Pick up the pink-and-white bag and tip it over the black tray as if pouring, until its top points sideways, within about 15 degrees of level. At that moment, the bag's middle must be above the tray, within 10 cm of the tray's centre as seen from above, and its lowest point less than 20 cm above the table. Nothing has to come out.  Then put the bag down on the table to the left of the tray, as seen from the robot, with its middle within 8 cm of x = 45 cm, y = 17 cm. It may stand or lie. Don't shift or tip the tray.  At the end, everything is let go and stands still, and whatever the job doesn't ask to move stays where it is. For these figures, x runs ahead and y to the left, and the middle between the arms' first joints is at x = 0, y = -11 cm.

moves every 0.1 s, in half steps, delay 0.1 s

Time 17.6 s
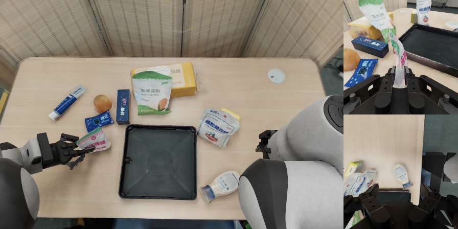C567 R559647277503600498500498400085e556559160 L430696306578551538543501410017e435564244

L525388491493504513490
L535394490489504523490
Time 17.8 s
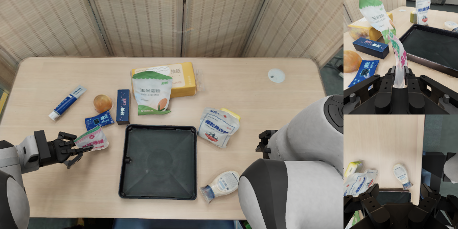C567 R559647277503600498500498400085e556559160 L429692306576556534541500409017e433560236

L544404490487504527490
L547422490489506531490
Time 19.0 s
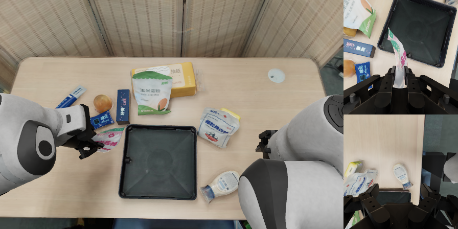C567 R559647277503600498500498400085e556559160 L447674302528596507525499403017e422552199

L541490490490510550490
L544492490489510548490
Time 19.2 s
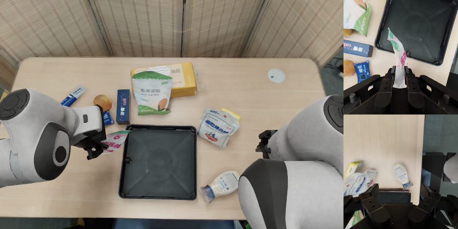C567 R559647277503600498500498400085e556559160 L451674301517599504521501402017e425551198

L544494493489510548490
L547498495489508551490
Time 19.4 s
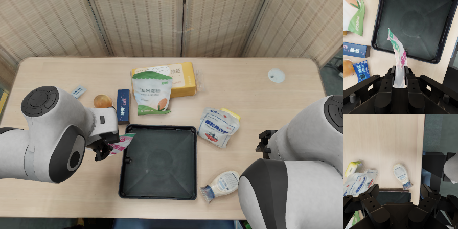C567 R559647277503600498500498400085e556559160 L455673299505600502518501402017e427551198

L549504498489508554490
L558512501489506554490
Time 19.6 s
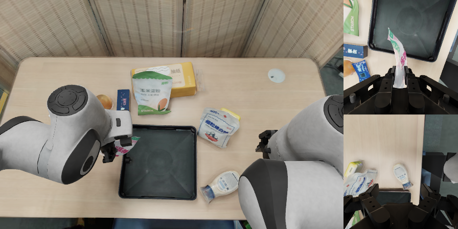C567 R559647277503600498500498400085e556559160 L458672297493600500515501401017e429551198

L566520504488504555490
L575526504488502555490
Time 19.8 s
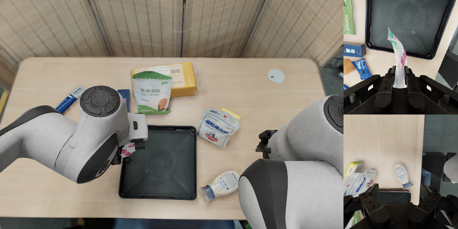C567 R559647277503600498500498400085e556559160 L462672295481598499514501401017e433551201

L579528505489500554490
L565526511493500541490
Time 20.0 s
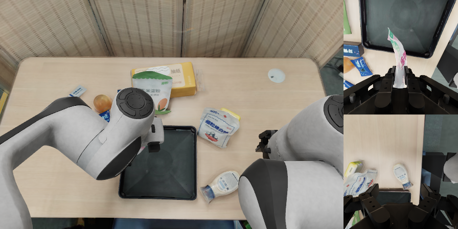C567 R559647277503600498500498400085e556559160 L469673293466594496513501401017e438552207

L558524512495500531490
L548522511496500521490
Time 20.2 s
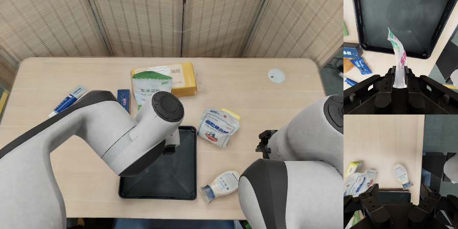C567 R559647277503600498500498400085e556559160 L473674293461592496512501401017e440552211

L540516508496498518490
L535512507497498517490
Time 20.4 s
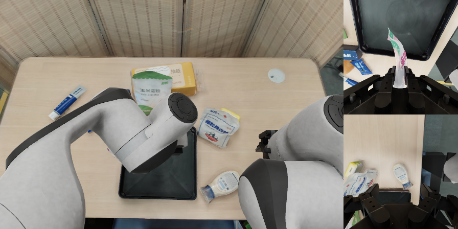C567 R559647277503600498500498400085e556559160 L475675293458591495512500401017e442553214

L534512505497498514490
L531512505499500513490
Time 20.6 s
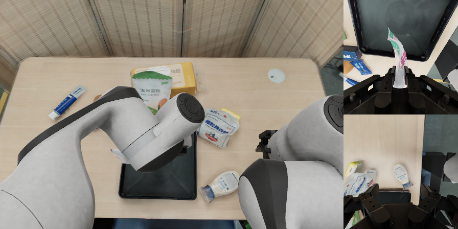C567 R559647277503600498500498400085e556559160 L477675293456590494513500401017e444553216

L531512505499500513490
L528512505499500513490
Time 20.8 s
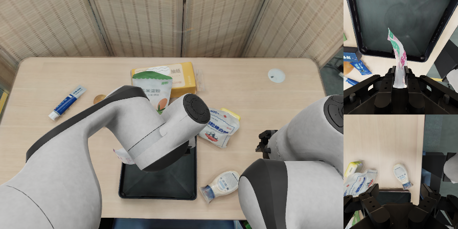C567 R559647277503600498500498400085e556559160 L478675293455589494513500401017e445554216

L528512505499500513490
L525514505499500513490
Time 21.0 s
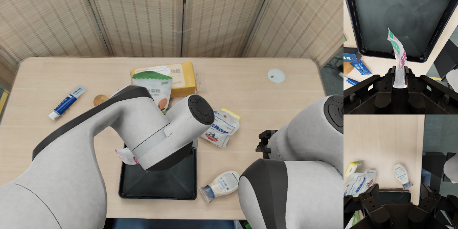C567 R559647277503600498500498400085e556559160 L480675292454589494512500401017e446554217

L521512507499500510490
L516512507499498510490
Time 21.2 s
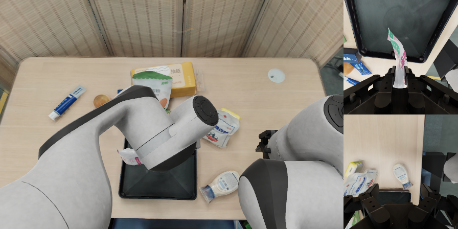C567 R559647277503600498500498400085e556559160 L481676292453588494512500401017e446554218

L511510508500498508490
L510510507500498508490
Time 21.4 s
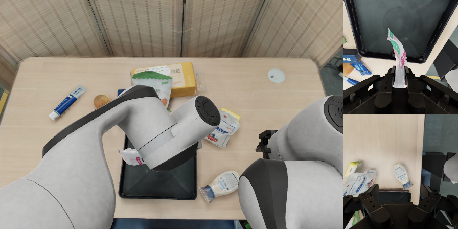C567 R559647277503600498500498400085e556559160 L481676292453588494513500401017e447554218

L510510507500500508490
L510510507500500508490
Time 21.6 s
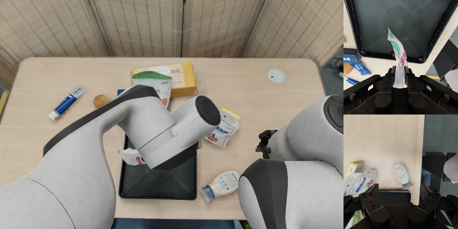C567 R559647277503600498500498400085e556559160 L481676292452588494513500401016e447554219

L510510507500500506490
L509508506
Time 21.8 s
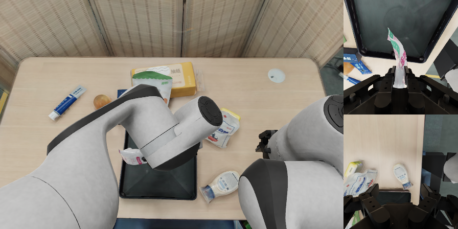C567 R559647277503600498500498400085e556559160 L482676293451587494513500401016e448555220

L504504504
hold
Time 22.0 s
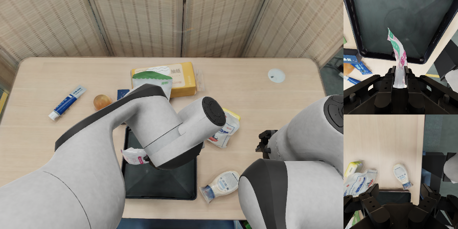C567 R559647277503600498500498400085e556559160 L483678293450586494513500401016e449556222

L497496500
L496494499
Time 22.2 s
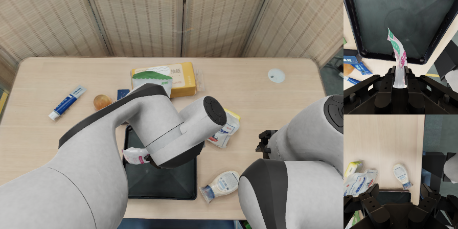C567 R559647277503600498500498400085e556559160 L483678293450586493513500401016e449556222

L497496497
L497496497
L497496497
L497496497
L497496497
L497496497
L469492506501500496490
L444486515500500492490
L417484522501500479490
